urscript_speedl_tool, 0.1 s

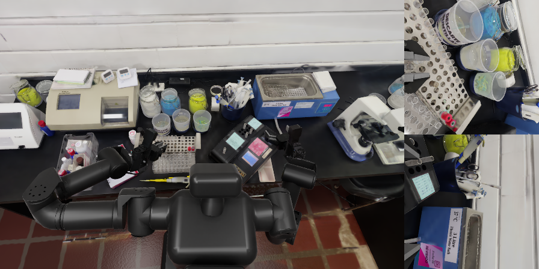R 377 942 632, -25 27 93, 96 -1 26, 107. L -173 1014 564, 42 62 66, 84 0 -54, 19. Camera 1131, 2 85 53, 100 -2 0

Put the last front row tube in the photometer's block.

speedl(in_tool([0.000, 0.000, 0.000, 0.00, 0.00, 0.00]), a=5) # right
rq_move(0) # right
speedl(in_tool([-0.064, 0.002, 0.048, 0.00, 0.00, 0.00]), a=5) # left
rq_move(210) # left
